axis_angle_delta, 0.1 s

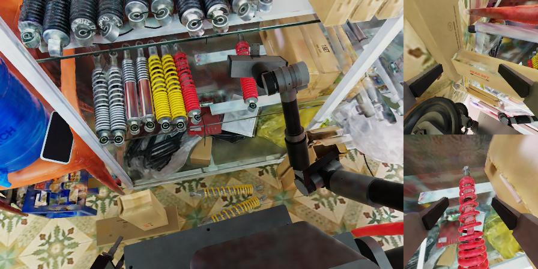R 637 -249 570, 78 -21 -59, -26 -96 -1, 63. L 234 309 150, 77 -52 -38, 43 -2 90, 82. Camera 93 44 1210, 44 -11 -89, -24 -97 0

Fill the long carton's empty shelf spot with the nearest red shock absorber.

done
